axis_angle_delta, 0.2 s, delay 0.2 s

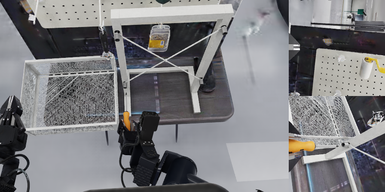R 380 48 142, 76 27 -59, 3 -93 -38, 28. L 389 325 340, 100 1 -9, 2 -100 9, 0. Camera 137 0 925, 41 -1 -91, -3 -100 0

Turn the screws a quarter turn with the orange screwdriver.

right position: 0.5 0.2 0.0; rotation: -0.91 -0.15 0.38 0.4; gripper: 0.0
left position: 0.0 0.0 0.0; rotation: 0.06 0.95 0.32 0.1
